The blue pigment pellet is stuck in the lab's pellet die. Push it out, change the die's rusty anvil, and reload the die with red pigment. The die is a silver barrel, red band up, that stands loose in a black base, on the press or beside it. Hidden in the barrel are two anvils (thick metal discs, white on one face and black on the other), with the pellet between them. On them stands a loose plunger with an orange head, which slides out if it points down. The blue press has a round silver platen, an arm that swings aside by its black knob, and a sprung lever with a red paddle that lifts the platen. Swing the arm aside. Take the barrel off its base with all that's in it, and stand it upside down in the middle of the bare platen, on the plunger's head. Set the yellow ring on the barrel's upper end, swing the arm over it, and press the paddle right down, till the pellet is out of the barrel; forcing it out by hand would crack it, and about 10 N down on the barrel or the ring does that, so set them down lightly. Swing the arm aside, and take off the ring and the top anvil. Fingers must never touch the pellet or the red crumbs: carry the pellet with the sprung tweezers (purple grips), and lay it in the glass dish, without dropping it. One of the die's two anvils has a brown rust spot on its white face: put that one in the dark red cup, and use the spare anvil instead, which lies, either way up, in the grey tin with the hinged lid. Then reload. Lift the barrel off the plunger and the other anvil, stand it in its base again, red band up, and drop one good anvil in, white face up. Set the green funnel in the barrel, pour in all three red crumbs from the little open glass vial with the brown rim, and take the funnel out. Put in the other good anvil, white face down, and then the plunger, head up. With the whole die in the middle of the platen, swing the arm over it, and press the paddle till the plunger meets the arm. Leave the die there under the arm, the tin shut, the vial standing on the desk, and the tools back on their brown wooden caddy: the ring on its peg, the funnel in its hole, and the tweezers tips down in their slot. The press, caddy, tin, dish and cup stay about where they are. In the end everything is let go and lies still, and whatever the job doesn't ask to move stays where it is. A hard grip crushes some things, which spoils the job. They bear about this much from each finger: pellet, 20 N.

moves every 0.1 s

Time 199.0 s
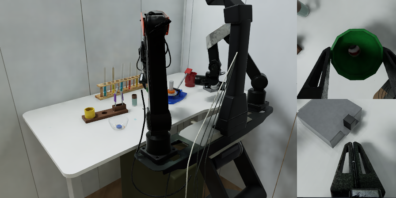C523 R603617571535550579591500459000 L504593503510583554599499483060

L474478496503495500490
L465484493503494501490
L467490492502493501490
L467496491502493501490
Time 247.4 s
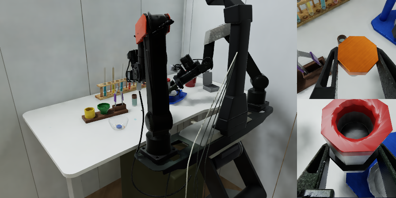C523 R522606533417555493492500600054 L488580502493535594600500507042

R515489529501505502490
R510491521501504502490
R508494516501503503490
R506496514500502503490
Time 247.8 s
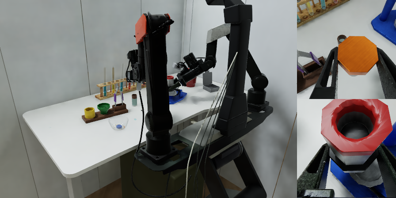C523 R526605540416554497496500600054 L488580502493535594600500507042

R506498513500502502490
R505498512
R503498509501502501490
R503498509
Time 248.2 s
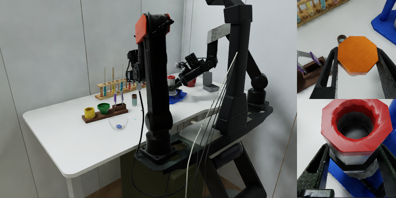C523 R529606544416554499499501600054 L488580502493535594600500507042

R501497506
R501499506
R500502504
R500503505
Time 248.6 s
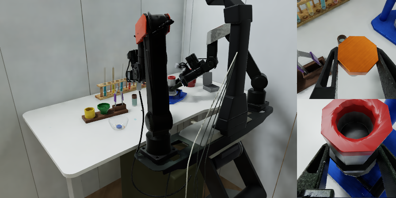C523 R529607545416554499499500600054 L488580502493535594600500507042

R500501503
R499497502
R499495502
R498495502
R498495502
R498495502
R498496502
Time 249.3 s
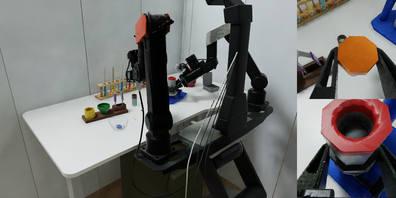C523 R530608546416554499499500600054 L488580502493535594600500507042

R499496501
R499497501
R499498500
hold
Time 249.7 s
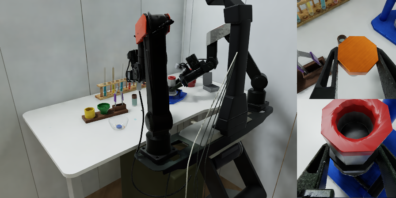C523 R529607546416554500499500600054 L488580502493535594600500507042

hold
R499501500
R499503501
R499506501499501500490
R500510500
R501509500
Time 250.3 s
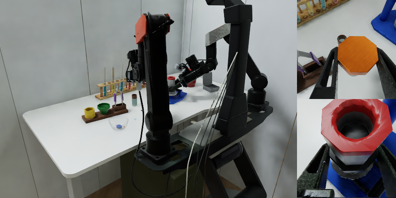C523 R528608546415552500499499600054 L488580502493535594600500507042

R502509500
R502508500
R503507499
R503506499
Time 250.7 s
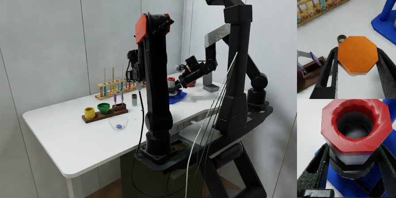C523 R528609546415553500500499600054 L488580502493535594600500507042

R502504499
R502504499
R502504499
R502504499
R501503500
R501502500
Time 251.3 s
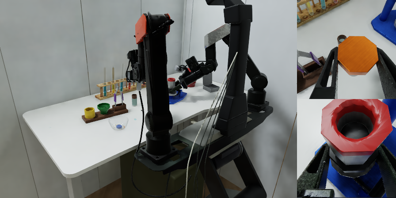C523 R529610546415553500500500600054 L488580502493535594600500507042

hold
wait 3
R500500500500500499525 L508498510501502499490
R500500500500500499525 L516495519501504499490
R500501500500500499517 L524493527501505499490
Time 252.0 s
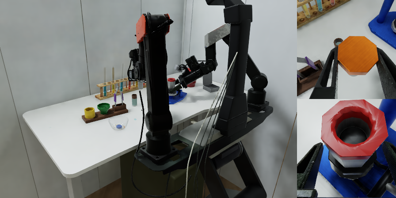C523 R528609547415552500500500600076 L491579506495535594600500505042

R502503499 L528493530501505500490
R501503499 L527494527501506500490
R506499499 L528494527500506499490
R511496499 L528495528500505499490
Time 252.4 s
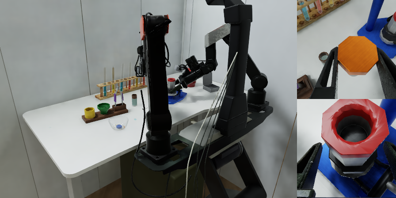C523 R529609546415553500500500600077 L500577516500535594600500500042

R513493500 L527493527501505499490
R517490500500501499500 L528495527501505499490
R520487501 L529495528500505500490
R520485501 L528496527500505500490
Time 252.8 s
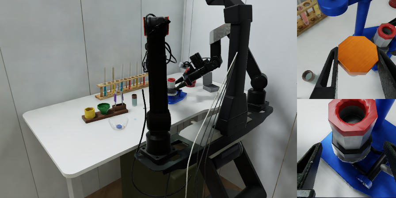C523 R535606547415553501501500600077 L508575525504535594600500495042

R523488504499504497462 L528496527500505500490
R526489507498508495462 L528496528500505499490
R524488508499508496476 L527496526501504499490
R525489511498509496494 L527498526501504500490
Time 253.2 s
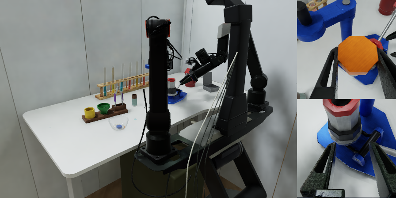C523 R545601549419558506509502600041 L518573536510534594599500489042

R528491514497512494500 L529501527500504500490
R526492515498511494500 L527502526499504500490
R525491517498511495500 L524507522499504500490
R527491522498514494500 L522511520500503499490
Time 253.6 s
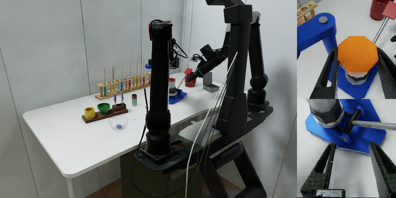C523 R556599555427566516525505597040 L527574545514534593599500485042

R522491519499511496500 L517511515
R520490521498510497500 L511510509500502500490
R524492525497513494500 L506508505
R520492523498512495500 L503505503
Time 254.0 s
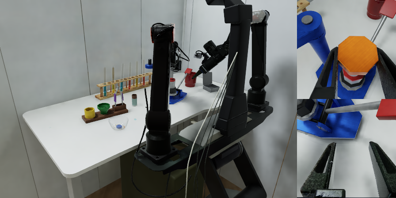C523 R564597562434572523539505592040 L531578547515535592599500483042

R519490524499511496500 L502502502
R523492527497512495500
R520492526498511496500 L501498501
R519492527498512496500 L501498500
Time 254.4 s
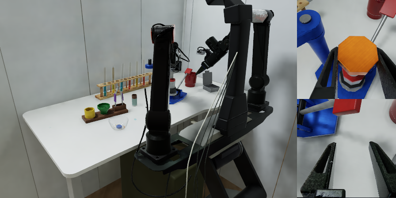C523 R572594572444577531554505584040 L531579548516535592599500483042

R522493529497513495500 L501498500
R519493527497511495500 L501498500
R519493528497512495500
R521494530497513495500
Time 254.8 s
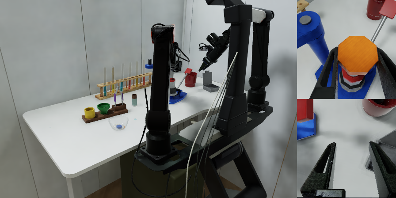C523 R580591582455582535567505574040 L531578548516534593599500483042

R519496527497511495500
R520499527496512495500
R520501528496513495500
R517501524497511496500
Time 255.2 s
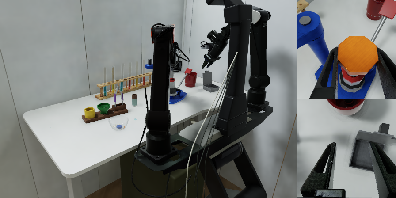C523 R588590593466586538578503562040 L531578548516534593599500483042

R513505520497510496500
R511508517496509496500
R509510514496508496500
R508508512497507497500
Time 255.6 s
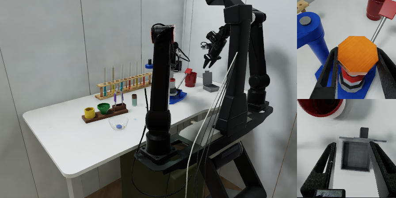C523 R592593599475589538585502553040 L531578548516534593599500483042

R505505508498504498500
R503505506499504498500
R503507505499504498500
R502508504498503498500
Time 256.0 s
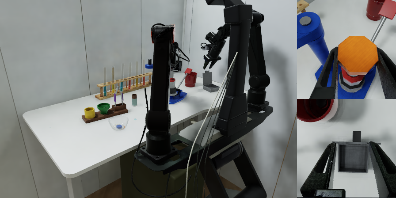C523 R593594601479590537588501548040 L531578548516534593599500483042

R502508504498503498500
R502507505498504498500
R502507504499503499500
R501504502
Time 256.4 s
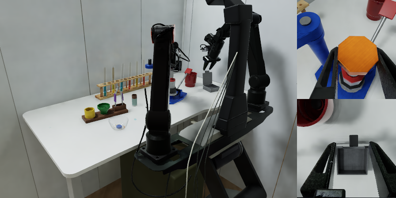C523 R593596603482591537589500545040 L531578548516534593599500483042

R501502501
hold
R501502500
R502502499
R501502500
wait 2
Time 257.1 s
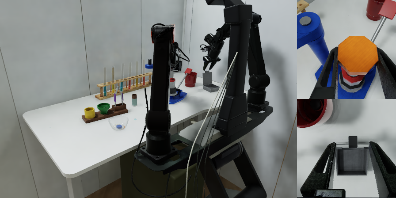C523 R593597603482591537590500544040 L531578548516534593599500483042

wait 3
L501500501
L501500502
L501502502499500499490
L501504502
L500506501498500500490
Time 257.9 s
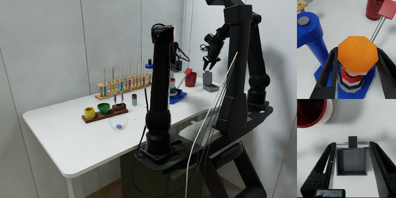C523 R594597603482591537590500544040 L531579548516534592599500483042

L500508501
L500509501
L500510501
L500508500
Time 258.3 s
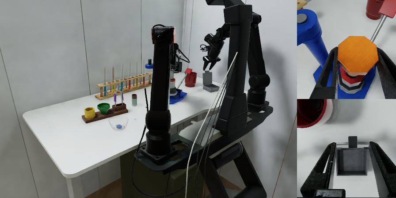C523 R594597603482591537590500544040 L532580549516534593599500483042

L498509500
L497510500
L497509501
L498510500
